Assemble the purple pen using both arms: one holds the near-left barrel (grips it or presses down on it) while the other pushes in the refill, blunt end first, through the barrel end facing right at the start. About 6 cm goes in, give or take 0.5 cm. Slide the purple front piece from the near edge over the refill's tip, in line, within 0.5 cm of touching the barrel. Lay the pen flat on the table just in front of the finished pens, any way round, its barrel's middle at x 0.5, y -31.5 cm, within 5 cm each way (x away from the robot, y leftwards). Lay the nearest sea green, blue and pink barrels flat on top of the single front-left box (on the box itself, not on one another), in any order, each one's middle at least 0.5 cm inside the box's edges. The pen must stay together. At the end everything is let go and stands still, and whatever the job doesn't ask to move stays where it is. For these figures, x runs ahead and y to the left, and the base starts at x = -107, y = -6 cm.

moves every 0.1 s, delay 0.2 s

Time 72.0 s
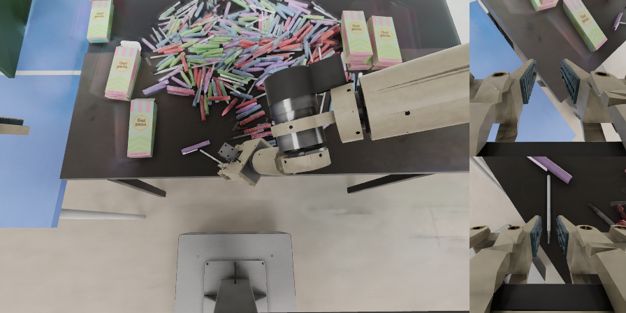C574 R491641286465591523554500584018e573536280 L377619303550583524576471441030e319543224 E500574

R499507500
R500506500
R501505500
R500504500
R500503500
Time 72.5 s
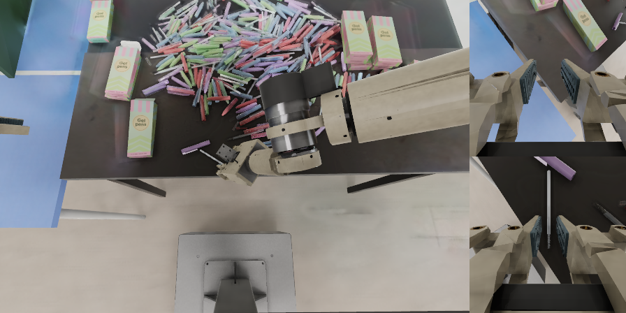C574 R491645286465591523554500584018e572539280 L377619303550583524576471441030e319543224 E500574

R500502500
hold
R500501500
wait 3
R500501500500500500482
R500501500500500500482
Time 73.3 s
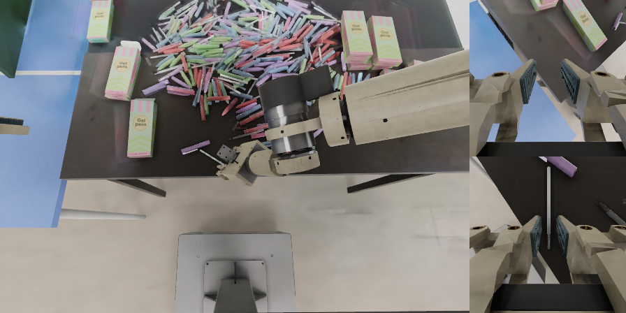C574 R491646286465591523554500584018e572539280 L377619303550583524576471441030e319543224 E500574

R500500500500500500491
hold
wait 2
R500496500
R500492500
R500489500
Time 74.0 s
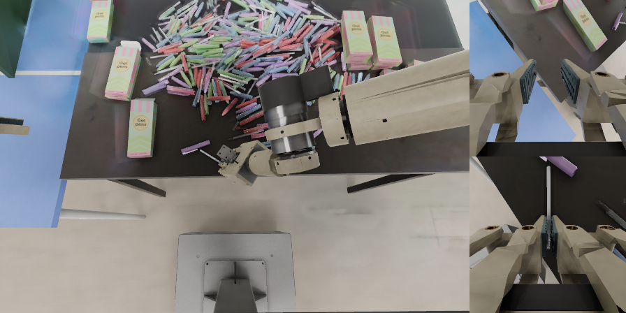C574 R491645286465591523554500584004e572539280 L377619303550583524576471441030e319543224 E500574

R500487500
R500486500
R500486501
R500491501
R499497500
